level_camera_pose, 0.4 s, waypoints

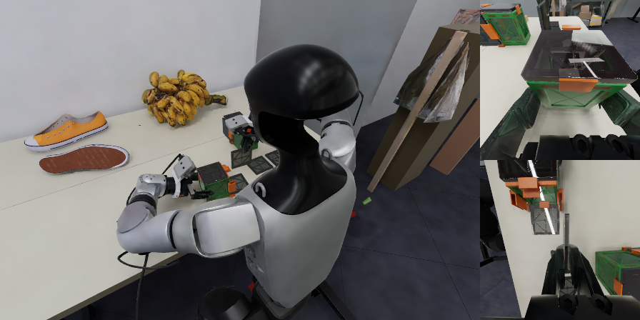R 15 475 594, -32 94 -16, -42 1 91, 6. L -100 528 487, 81 42 42, 46 0 -89, 73. Camera 572, 0 66 75, 100 0 0
R504619399468594484458501591006 L475632372581542542546500411073

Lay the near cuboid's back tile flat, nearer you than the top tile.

R523620406444583507454462580000 L475632372581542542546500411060
